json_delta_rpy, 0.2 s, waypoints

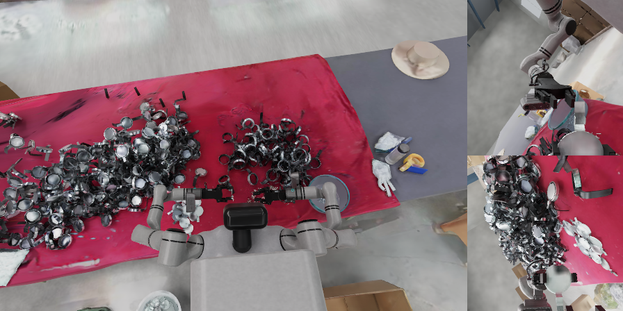R 242 -93 232, 7 97 -22, -58 -14 -80, 30. L 275 34 213, 0 -99 -12, -59 10 -80, 55. Camera -170 31 1421, 47 -2 -88, -6 -100 -1

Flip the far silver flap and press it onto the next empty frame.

{"right": {"position": {"x": -4.0, "y": 23.2, "z": 2.4}, "rotation": {"roll": 6.1, "pitch": -0.3, "yaw": -0.5}}, "left": {"position": {"x": -0.1, "y": -0.1, "z": 0.0}, "rotation": {"roll": 0.0, "pitch": 0.0, "yaw": -0.1}, "grip": 0.62}}
